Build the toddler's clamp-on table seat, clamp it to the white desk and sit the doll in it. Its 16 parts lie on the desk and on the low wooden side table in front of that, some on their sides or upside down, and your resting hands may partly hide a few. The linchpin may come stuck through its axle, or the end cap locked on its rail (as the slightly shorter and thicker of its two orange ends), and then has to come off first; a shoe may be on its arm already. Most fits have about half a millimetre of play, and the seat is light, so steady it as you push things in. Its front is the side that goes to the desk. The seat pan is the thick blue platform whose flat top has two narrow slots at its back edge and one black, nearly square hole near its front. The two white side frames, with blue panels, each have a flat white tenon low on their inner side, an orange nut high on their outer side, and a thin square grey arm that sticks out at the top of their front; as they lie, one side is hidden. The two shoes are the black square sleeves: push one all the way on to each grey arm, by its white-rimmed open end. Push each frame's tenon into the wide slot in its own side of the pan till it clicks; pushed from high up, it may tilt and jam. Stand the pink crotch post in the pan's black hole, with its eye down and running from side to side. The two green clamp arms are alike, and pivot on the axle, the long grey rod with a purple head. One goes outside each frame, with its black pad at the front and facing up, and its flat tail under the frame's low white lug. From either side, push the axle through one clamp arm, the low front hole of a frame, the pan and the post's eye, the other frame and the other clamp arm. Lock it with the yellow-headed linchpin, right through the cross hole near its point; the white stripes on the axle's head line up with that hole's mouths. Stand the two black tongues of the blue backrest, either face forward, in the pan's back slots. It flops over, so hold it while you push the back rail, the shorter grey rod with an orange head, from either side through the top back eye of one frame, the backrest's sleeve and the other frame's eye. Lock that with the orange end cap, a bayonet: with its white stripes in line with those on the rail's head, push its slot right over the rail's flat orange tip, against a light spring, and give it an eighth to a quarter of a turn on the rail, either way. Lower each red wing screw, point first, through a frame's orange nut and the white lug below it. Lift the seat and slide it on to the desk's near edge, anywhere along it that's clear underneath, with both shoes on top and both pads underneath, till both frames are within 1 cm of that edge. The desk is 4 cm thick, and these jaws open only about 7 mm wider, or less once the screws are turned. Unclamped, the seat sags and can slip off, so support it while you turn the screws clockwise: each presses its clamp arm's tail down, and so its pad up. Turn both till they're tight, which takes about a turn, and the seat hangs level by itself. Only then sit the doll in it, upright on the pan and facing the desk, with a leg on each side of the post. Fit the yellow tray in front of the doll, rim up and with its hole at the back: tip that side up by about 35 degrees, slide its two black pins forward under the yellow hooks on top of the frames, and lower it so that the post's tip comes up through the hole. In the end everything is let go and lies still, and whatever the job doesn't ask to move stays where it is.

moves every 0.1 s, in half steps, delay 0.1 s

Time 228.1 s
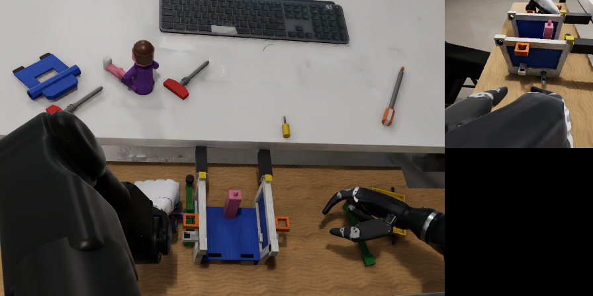C554 R570690351415548481481504598031e614661274 L502706359531595507492495600016e465614324

R563514519499484480500
R557510520499488482500
R559508520499490482500
R557510516499488482500
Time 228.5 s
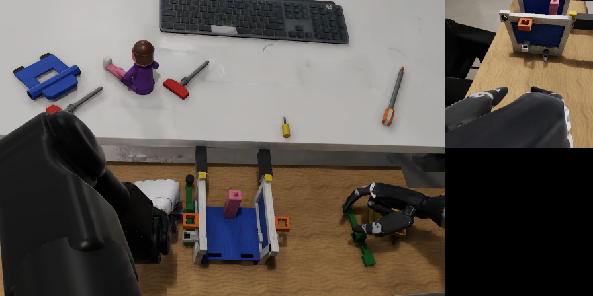C554 R581693353423557473473508596031e622656280 L502706359531595507492495600016e465614324

R555510516499488482500
R537504515501492490500
R529502512501494492500e526474522
R527504510499494490500e529474520
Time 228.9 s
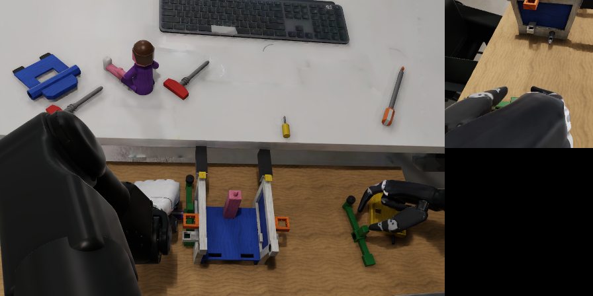C554 R589695355430564468467511594031e626651286 L502706359531595507492495600016e465614324

R531504512501494490500
R525498514502496494500
R519498511500498494500
R517500511
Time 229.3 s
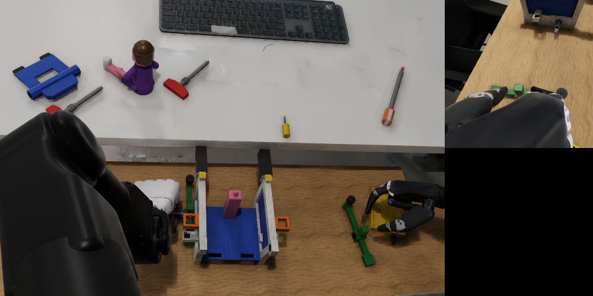C554 R593696356435567464463513592031e630648289 L502706359531595507492495600016e465614324

R515500509500498496500
R515500509500496494500e517480515
R515500509502496494500e519478513
R515498509
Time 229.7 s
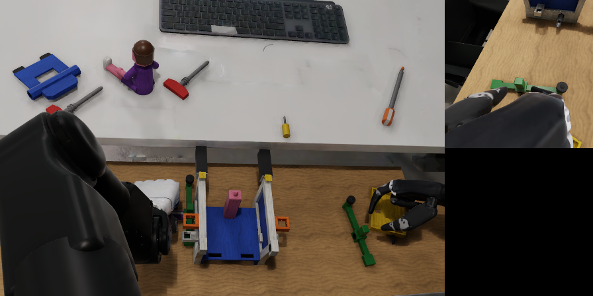C554 R596697357438569463462515591031e631646291 L502706359531595507492495600016e465614324

R508496507
R502496504
R500496504
R500498504
R502498504
R502498504
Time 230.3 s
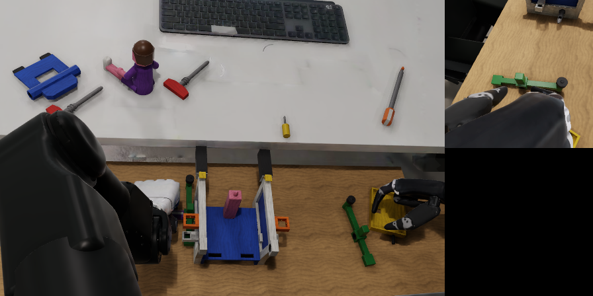C554 R597697357439570463461515591031e632644291 L502706359531595507492495600016e465614324

R500498504
hold
hold
hold
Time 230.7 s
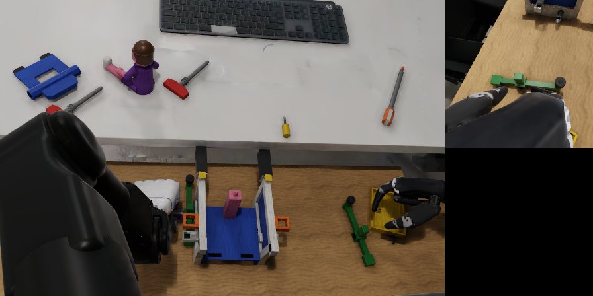C554 R597697358439570463462514591031e632644291 L502706359531595507492495600016e465614324

hold
R488512493
R479522486498500502500
R477526482
R479528482
R489518487
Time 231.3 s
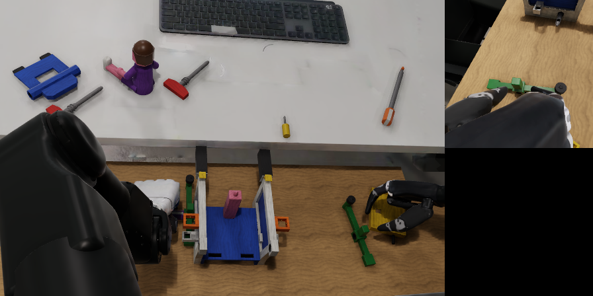C554 R594699357438569463462514591032e631645291 L502706359531595507492495600016e465614324

R491514489e504500496
R493514489e506498496
R493516489
R493514491
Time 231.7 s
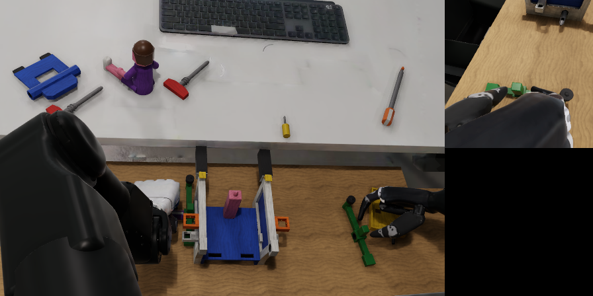C554 R592702355438569463461514591032e631646290 L502706359531595507492495600016e465614324

R491514491
R493510491
R496510494500500498481
R500510496500500498481
